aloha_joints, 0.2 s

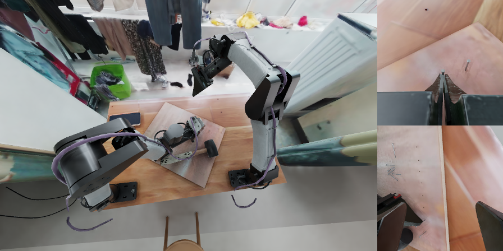R joints 13 140 134 -77 -45 -29, 429 -98 125, -7 71 -71, 68 -48 -55, 87. L joints -56 122 42 70 7 2, 255 -111 39, 43 -88 -18, -90 -44 -1, 1. Camera 60 5 565, 38 -8 -92, -10 -99 5
[-0.984, 2.135, 0.727, 1.226, 0.131, 0.035, 0.01, 0.230, 2.441, 2.343, -1.349, -0.779, -0.501, 1.00]

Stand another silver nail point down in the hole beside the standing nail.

[-0.981, 2.137, 0.740, 1.187, 0.136, 0.030, 0.00, 0.230, 2.441, 2.343, -1.349, -0.779, -0.501, 1.00]
